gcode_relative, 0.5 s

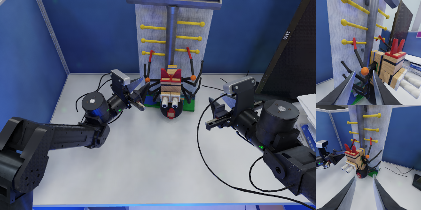R 389 -179 266, 90 39 -21, 39 -92 -1, 36. L 523 27 205, 66 -73 18, -75 -65 12, 37. Camera -2 2 703, 65 -3 -76, -3 -100 1

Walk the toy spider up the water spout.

T1 G91 G1 X0.0 Y0.0 Z0.0 A0.0 B0.0 C0.0 S36.1
T2 G91 G1 X3.5 Y-4.9 Z0.8 A0.0 B0.0 C0.0 S21.8
